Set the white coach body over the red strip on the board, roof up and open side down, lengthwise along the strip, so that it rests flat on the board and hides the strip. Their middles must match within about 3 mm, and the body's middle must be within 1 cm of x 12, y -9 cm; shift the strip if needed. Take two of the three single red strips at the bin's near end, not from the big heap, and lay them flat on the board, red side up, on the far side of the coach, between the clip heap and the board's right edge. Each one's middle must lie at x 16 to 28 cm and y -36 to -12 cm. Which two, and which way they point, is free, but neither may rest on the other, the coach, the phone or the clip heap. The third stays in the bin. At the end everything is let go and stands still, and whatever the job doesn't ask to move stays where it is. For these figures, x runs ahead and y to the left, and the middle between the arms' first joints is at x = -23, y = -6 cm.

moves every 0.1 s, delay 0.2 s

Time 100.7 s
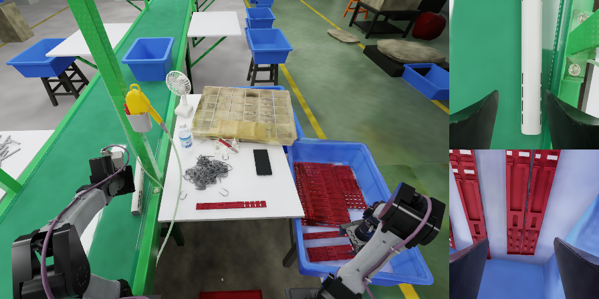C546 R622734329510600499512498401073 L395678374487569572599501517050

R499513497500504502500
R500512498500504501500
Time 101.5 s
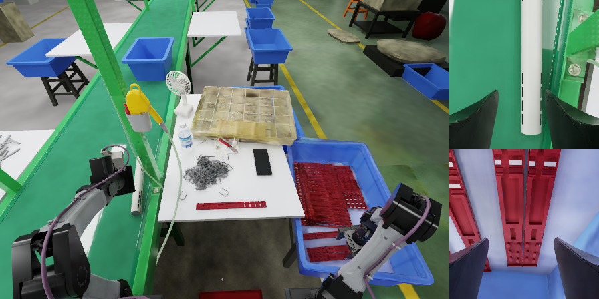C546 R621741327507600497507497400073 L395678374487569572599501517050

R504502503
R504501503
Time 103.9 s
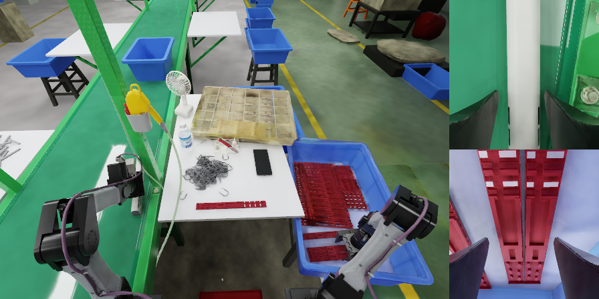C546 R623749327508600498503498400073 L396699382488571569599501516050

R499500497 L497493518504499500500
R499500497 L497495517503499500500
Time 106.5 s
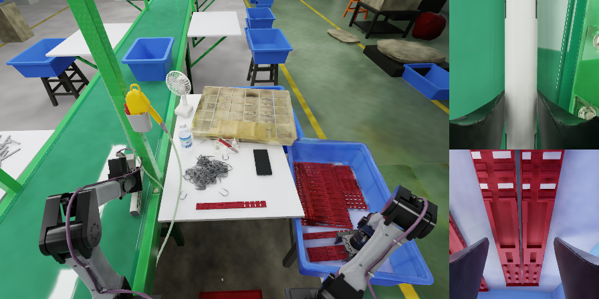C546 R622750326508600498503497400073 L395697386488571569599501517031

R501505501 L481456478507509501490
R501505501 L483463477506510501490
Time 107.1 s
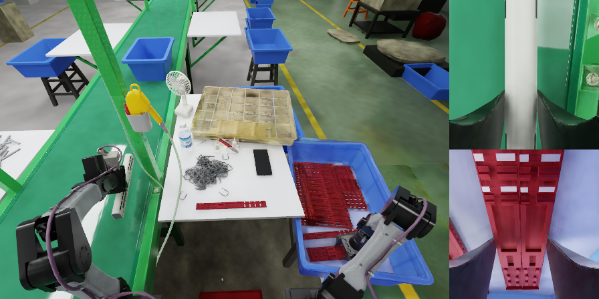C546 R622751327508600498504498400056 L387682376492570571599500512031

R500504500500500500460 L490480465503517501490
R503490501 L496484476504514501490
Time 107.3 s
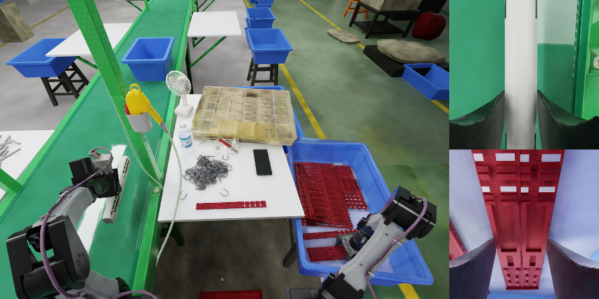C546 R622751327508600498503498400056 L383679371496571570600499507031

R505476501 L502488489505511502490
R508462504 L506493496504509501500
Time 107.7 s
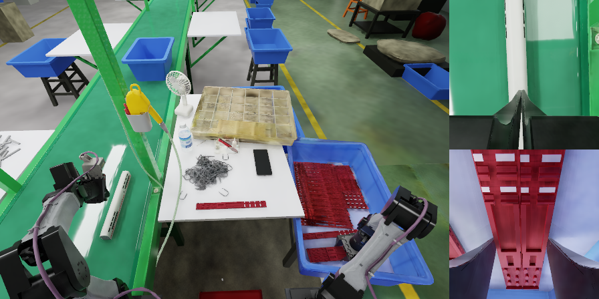C546 R621750325505600495504495400056 L380676365503570571600499497000

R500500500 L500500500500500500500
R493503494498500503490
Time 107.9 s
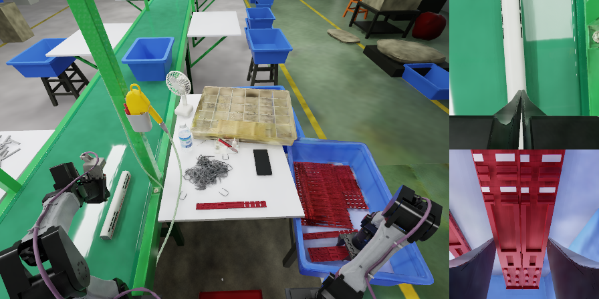C546 R621744325504600495503495400056 L381676365504570571600499495000

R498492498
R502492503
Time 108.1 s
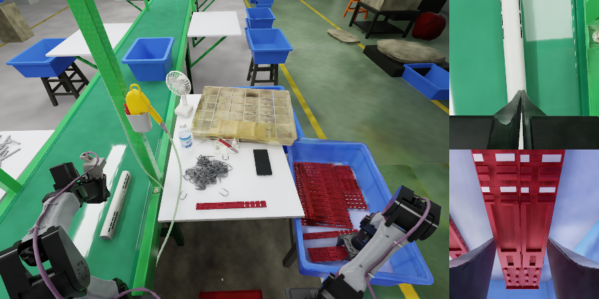C546 R621747324504600494503494400056 L381676365504570571600499495000

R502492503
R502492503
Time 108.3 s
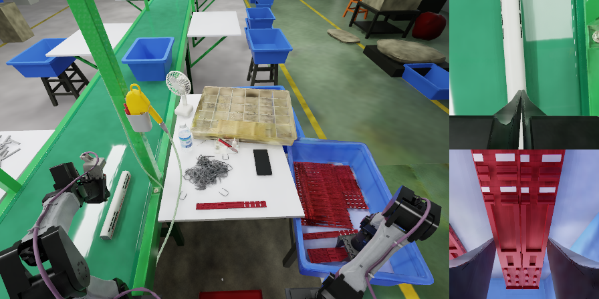C546 R620747323503600493503493400056 L381676365504570571600499495000

R505479507502500498490 L498507500500499500517
R509467511504500496490 L497514500501498500517
R514457516506500494490 L495521500501496500531
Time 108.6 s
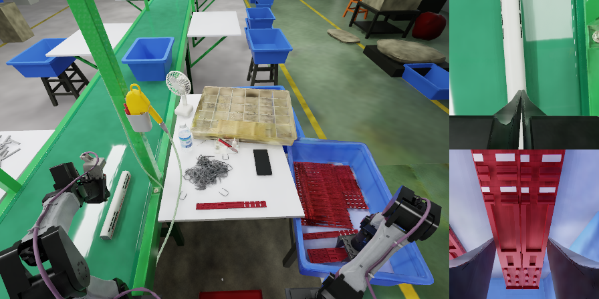C546 R620746323502600493503493400056 L381676365504570571600499495002

R514455517506500493490 L497531495498495499519
R510455515505500495490 L497535493497495498527
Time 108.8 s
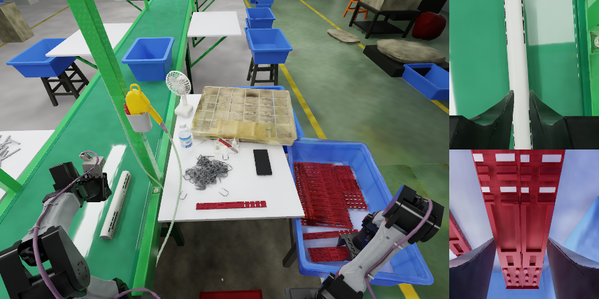C546 R621741324503600494503494400056 L380675366502567574600501495020

R509454515504500496490 L497534493497495498518
R511456516504500496490 L498531493497496498510
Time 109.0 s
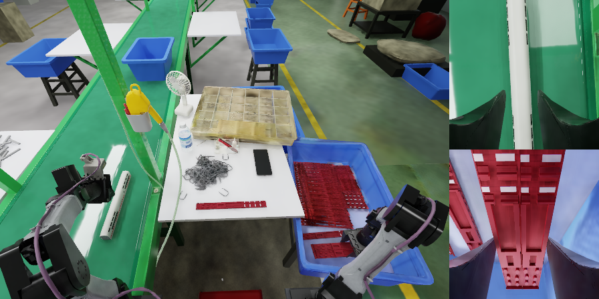C546 R622735325505600495503495400056 L379679367501567574600502497038

R514454520505500495490 L498529493497496498508
R512452521505500495490 L499528493497497498507
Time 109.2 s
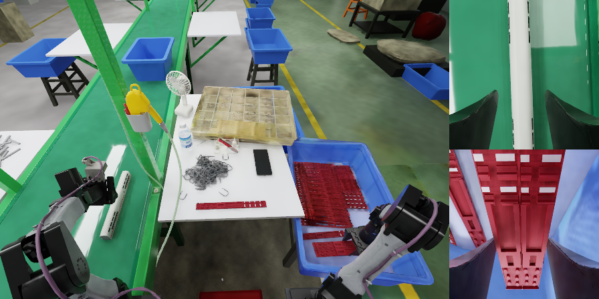C546 R622728325504600495503495400056 L379682367500567575600502499051

R511450522505500495490 L499528492497497498500
R510463520505500495490 L500523492497497498500
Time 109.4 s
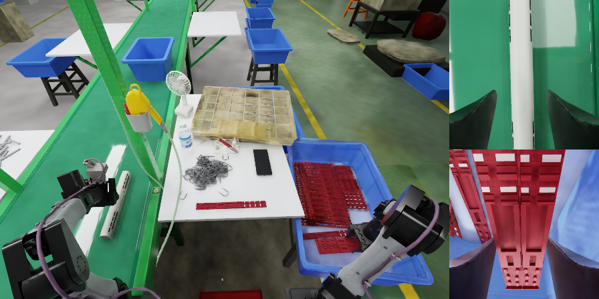C546 R623722326504600495503495400056 L379685367499566575600502500056

R510462520505501495490 L500523492497498498500
R507461517503501497490 L500522493497498498500
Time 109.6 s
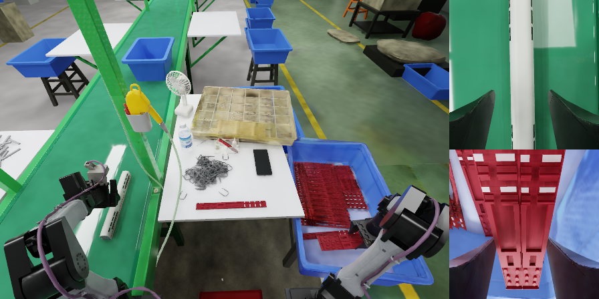C546 R624715327505600496504496400056 L378687367499567575600502500058

R508457518504501496490 L500524492497498498500
R511460520505501495490 L501523491497498498500
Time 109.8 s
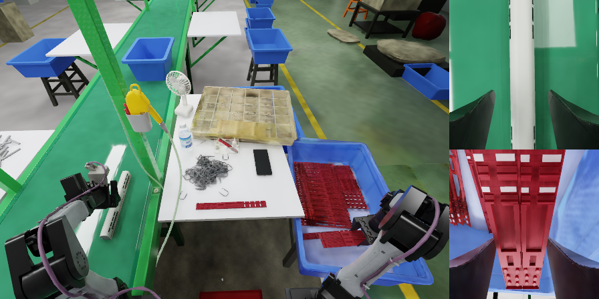C546 R623710328504600494504494400056 L378689367498566575600502501058

R508465517505501495490 L501521491497498498500
R506471515504501496490 L501520492497498498500
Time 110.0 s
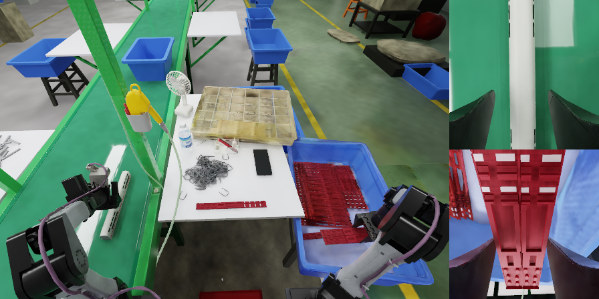C546 R624706329505600495504495400056 L378691367498567575600502501058

R505474514504501496490 L500519492497498498500
R506476514504501496490 L501519492497498498500
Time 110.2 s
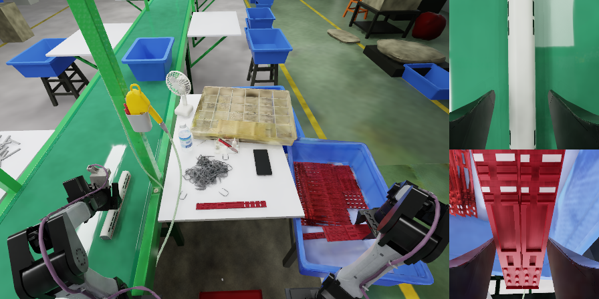C546 R625701330505600495504495400056 L378692367498567575600502501058

R505477513504500496490 L501518492497498498500
R505478513504500496490 L501517492497498499500
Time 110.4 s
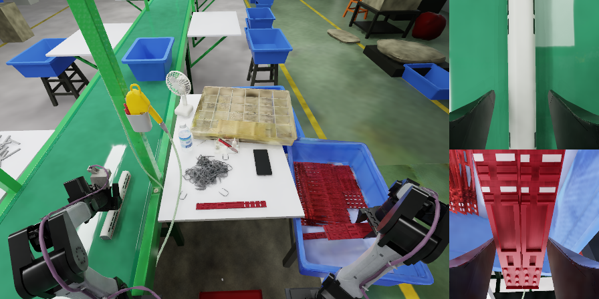C546 R625700331505600496503495400056 L378693367498567574600502501058

R505479513504500496490 L501517492497499499500
R505479513504501496490 L501517492498499499500
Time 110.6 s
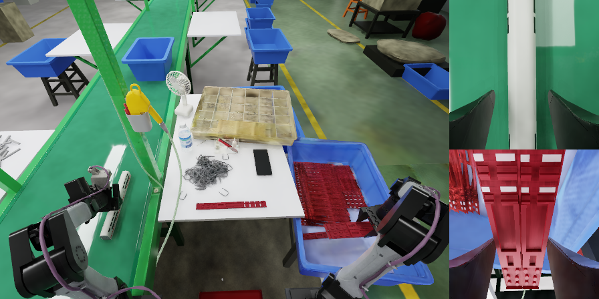C546 R625698331505600495503495400056 L378694367498567574600502501058

R504480512504501496490 L502516492498499498500
R504483511504501496490 L502515491497499498500
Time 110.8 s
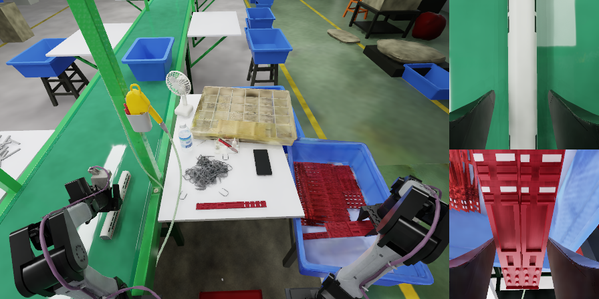C546 R626697332505600496504495400056 L378695367498567574600502501058

R504485511504500496490 L502513492497499498500
R504486510504500496490 L501512492497499498500
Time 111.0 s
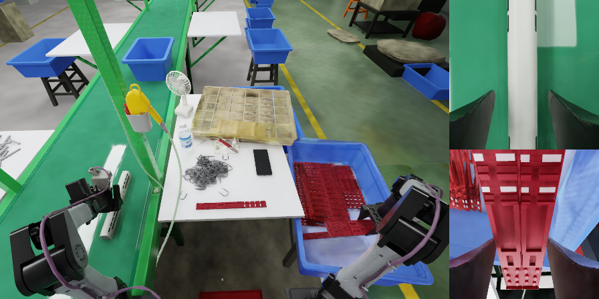C546 R626696332505600496503495400056 L378695367498567574600502501058

R503486510504500496490 L501512492497499498500
R503486510504500496490 L501512492498499498500
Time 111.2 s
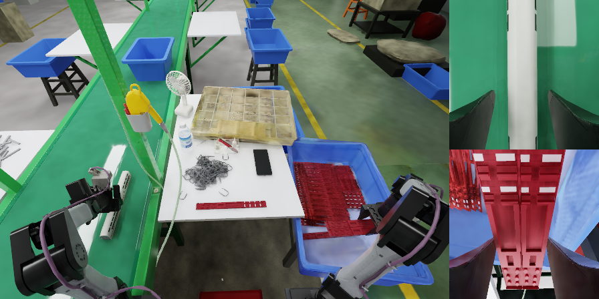C546 R626695332505600496503496400056 L378696367498567574600502501058

R503488508503501497490 L502510493
R502494505 L502506496
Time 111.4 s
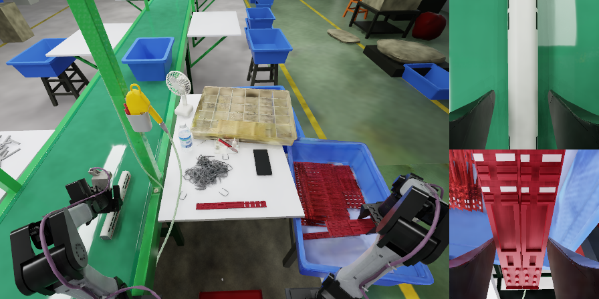C546 R626694333506600497504497400056 L378697366498567574600501502058

R500499502
hold
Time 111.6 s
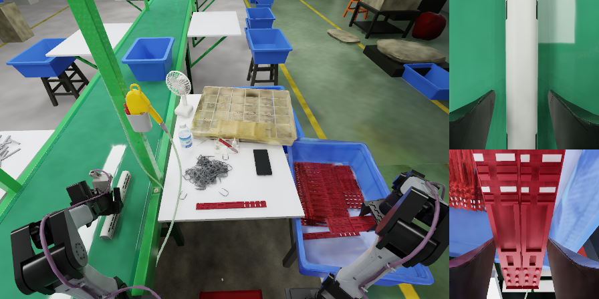C546 R627692334508600499503499400056 L378698365498569573600501502058

hold
hold
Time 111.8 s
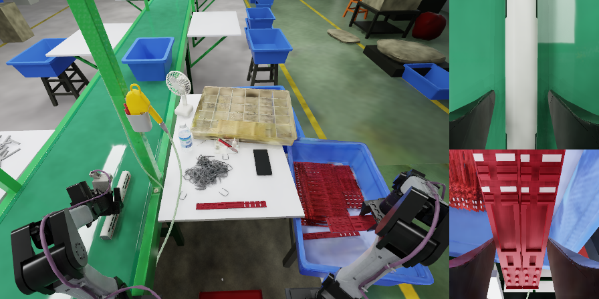C546 R627692335509600499503499400056 L378699365498568573600500502058

hold
L500500500500500500460
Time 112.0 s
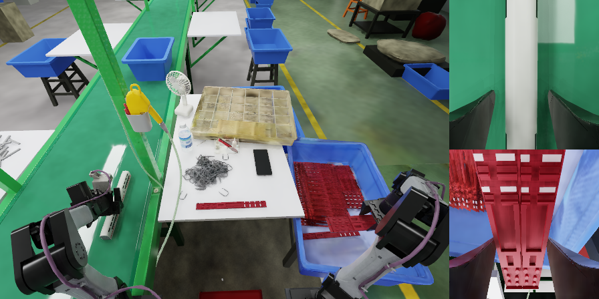C546 R627692335509600499502499400056 L378699365498568573600500502058

L500500500500500500460
L500499500500500500460
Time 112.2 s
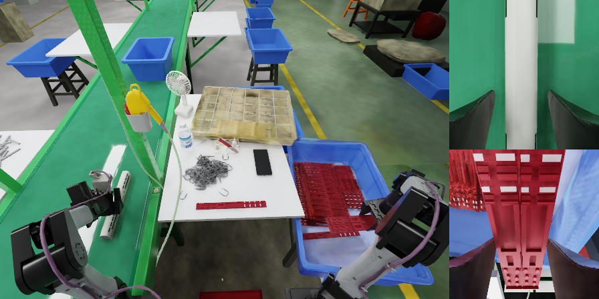C546 R627692335509600499502499400056 L378699365498568573600500502050

L500499500500500500469
L500499501500500500469
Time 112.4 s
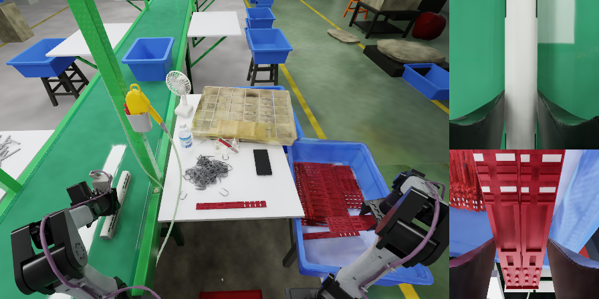C546 R627692335509600499502499400056 L378699364498568573600500502032

L500499501500500500469
hold
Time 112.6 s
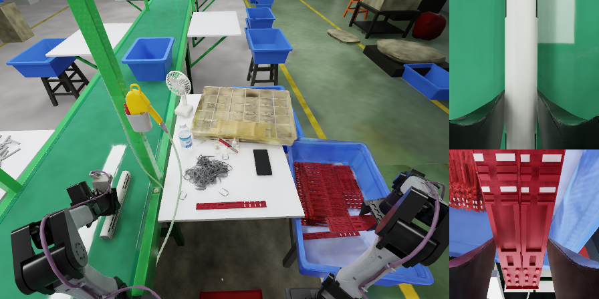C546 R627692335509600499502499400056 L378699364498568573600500502032

hold
L500488499
L500476498
L499464496501502501490
L496454498503504503490
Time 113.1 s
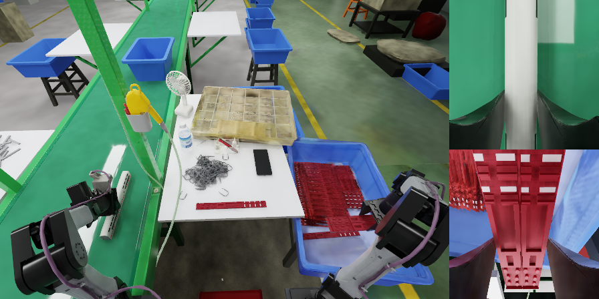C546 R627692335509600499502499400056 L379699364499569572600499502032

L494444498506510504490
L494437497509516505490
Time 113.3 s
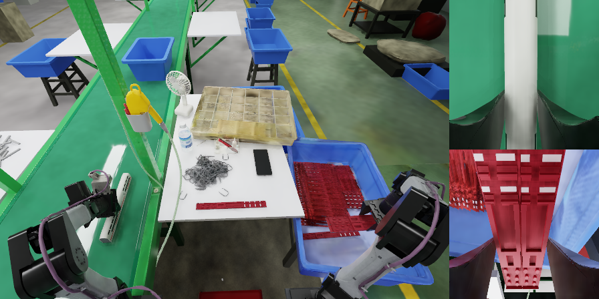C546 R627692335509600499502499400056 L380697360501573568600496503032

L495438496510520506490
L498443497511522506490
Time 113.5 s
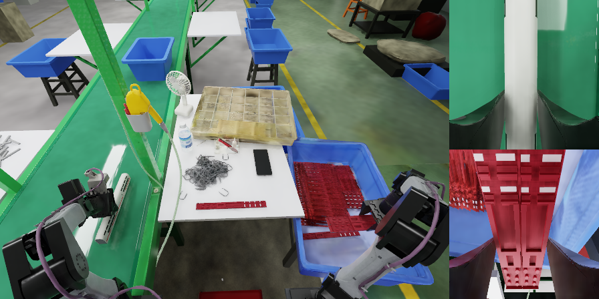C546 R627692335509600499502499400056 L380691357504574567600494500032

L499457503510518507490
L498468508510512507490
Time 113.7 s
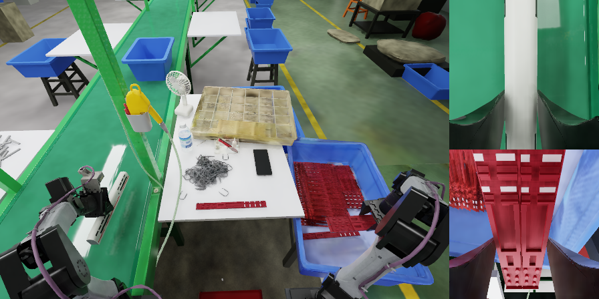C546 R627692335509600499502499400056 L379684355510574567599493493032

L499476508508508506490
L498479506507505505490
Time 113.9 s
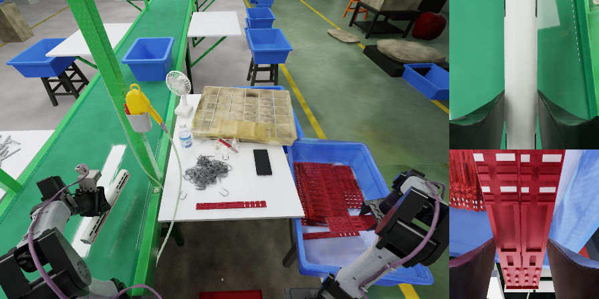C546 R627692335509600499502499400056 L379681354515572568599494485032

L497479506506504504490
L497479506506503504490
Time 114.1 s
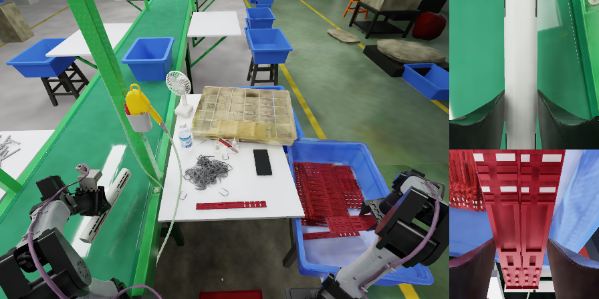C546 R627692335509600499502499400056 L380680354516571568598495482032

L498482506505502504490
L499489503503501503490
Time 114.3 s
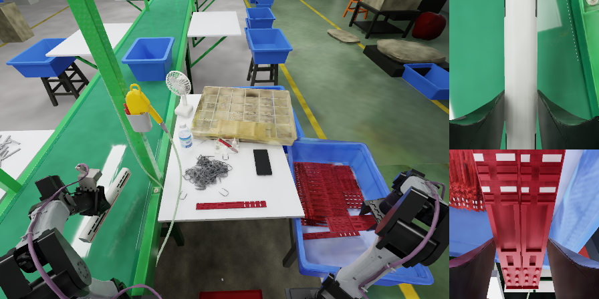C546 R627692335509600499502499400056 L379679355516570569598496481032

L500496502
hold
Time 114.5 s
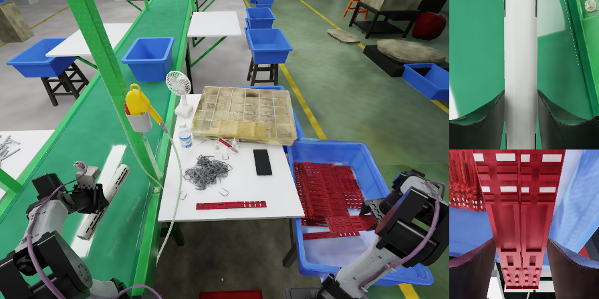C546 R627692335509600499502499400056 L379676356515569571598499480032

hold
hold
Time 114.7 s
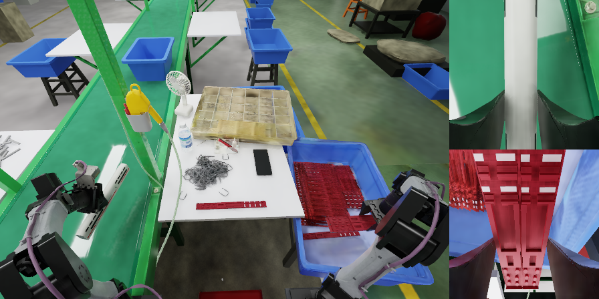C546 R627692335509600499502499400056 L379675356515568572598500479032

R489501506 L501500492500506500490
R477501513 L502500484500512500490
R466501518 L502499481501516500490
R461501517 L501496484503519502490
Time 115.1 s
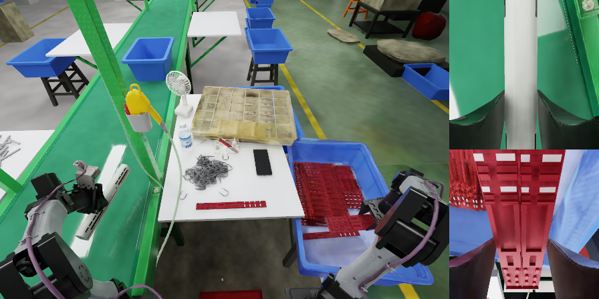C546 R625692336509600499504499400056 L380675354518569570597498477032

R461499516500504500490 L502496486504520502490
R476497509500505499490 L501499493505515502490
